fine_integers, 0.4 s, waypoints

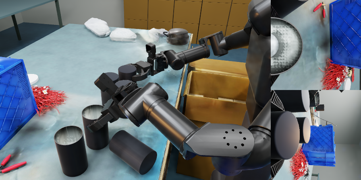R 619 -89 121, 61 79 -4, 79 -61 1, 94. L 637 258 100, 76 0 -64, 0 -100 0, 87. Camera 294 863 663, 23 -82 -53, -96 -27 -1
61909,-8889,12063,-17120,-8447,-16547,9440,63725,25838,10019,-28478,-8,-13241,8685

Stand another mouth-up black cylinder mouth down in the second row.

60431,-10824,13157,-17255,-8510,-16363,9440,63728,25508,11141,-28921,-618,-13347,7564
